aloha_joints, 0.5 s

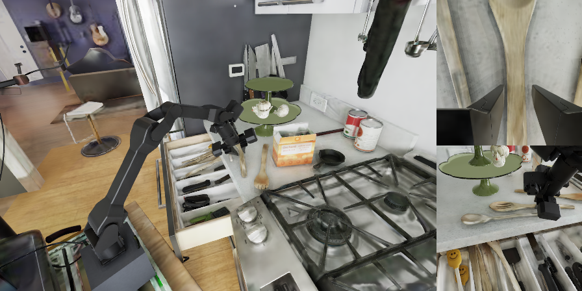R joints 6 136 110 -38 5 -45, 561 46 21, 45 -4 -89, 68 -63 37, 26. Camera 46 -485 544, 51 67 -54, 76 -65 -9
[0.112, 2.372, 1.921, -0.655, 0.093, -0.785, 0.30]

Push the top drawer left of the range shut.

[0.113, 2.349, 1.951, -0.707, 0.095, -0.782, 0.31]
